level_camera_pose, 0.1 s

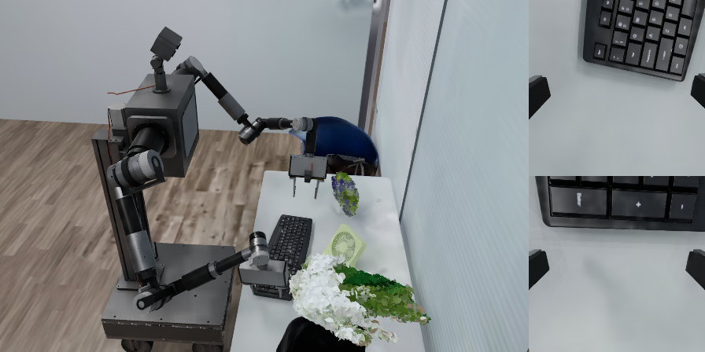R 9 1235 1102, 10 98 16, 98 -7 -20, 82. L 167 1163 1564, -9 93 -35, -100 -7 5, 82. Base. Camera 1285, 0 56 83, 100 0 0
R502809525510598516598493480082 L542791641491593465400493505082 B500500500

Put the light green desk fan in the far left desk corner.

R501806526510598516597494478082 L543786637491587452401486493082
